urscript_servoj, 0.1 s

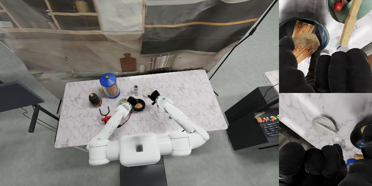R joints -77 -44 60 -117 -65 -3 42, 450 -155 165, -5 19 -98, -98 -18 1, 51, tips -14 -126 206, -16 -180 194, -12 -132 120, 20 -127 119, 24 -145 107. L joints 76 -67 -51 -102 82 -7 -37, 448 14 96, -8 -29 -95, 97 -23 -1, 41, tips -21 129 213, -13 177 198, -15 134 118, 3 130 109, 11 131 104. Camera -125 -11 1367, 48 -2 -88, -9 -100 -3
servoj([-1.3424, -0.7737, 1.0498, -2.0357, -1.1380, -0.0570, 0.7401]) # right
rq_move(122) # right
set_thumb([-0.014, -0.126, 0.206]) # right
set_index([-0.016, -0.180, 0.194]) # right
set_middle([-0.012, -0.132, 0.120]) # right
set_ring([0.020, -0.127, 0.119]) # right
set_little([0.024, -0.145, 0.107]) # right
servoj([1.3229, -1.1731, -0.8821, -1.7873, 1.4253, -0.1231, -0.6536]) # left
rq_move(145) # left
set_thumb([-0.021, 0.129, 0.213]) # left
set_index([-0.013, 0.177, 0.198]) # left
set_middle([-0.015, 0.134, 0.118]) # left
set_ring([0.003, 0.130, 0.109]) # left
set_little([0.011, 0.131, 0.104]) # left

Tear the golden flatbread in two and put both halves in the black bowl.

servoj([-1.3504, -0.7583, 1.0674, -2.0465, -1.1257, -0.0613, 0.7392]) # right
rq_move(116) # right
servoj([1.2534, -1.2400, -0.8482, -1.6536, 1.4362, -0.1508, -0.5945]) # left
rq_move(255) # left
set_index([-0.013, 0.178, 0.198]) # left
